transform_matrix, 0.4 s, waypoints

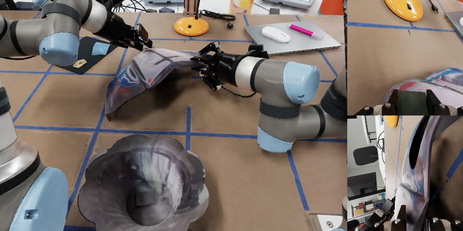R 507 -14 87, 67 66 -34, -33 -15 -93, 22. L 604 147 82, 44 -59 -67, -34 -80 49, 38. Camera -68 11 481, 68 5 -73, 6 -100 -1
right matrix: 0.664 -0.331 0.671 0.507 -0.739 -0.151 0.657 -0.014 -0.116 -0.932 -0.345 0.087; gripper: 0.022
left matrix: 0.833 -0.338 0.438 0.604 -0.014 -0.804 -0.594 0.147 0.553 0.489 -0.674 0.082; gripper: 0.038

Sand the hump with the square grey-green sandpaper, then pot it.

right matrix: 0.662 -0.336 0.669 0.506 -0.740 -0.153 0.655 -0.015 -0.118 -0.929 -0.350 0.085; gripper: 0.000
left matrix: 0.783 -0.382 0.491 0.590 -0.060 -0.832 -0.552 0.135 0.619 0.403 -0.674 0.092; gripper: 0.000
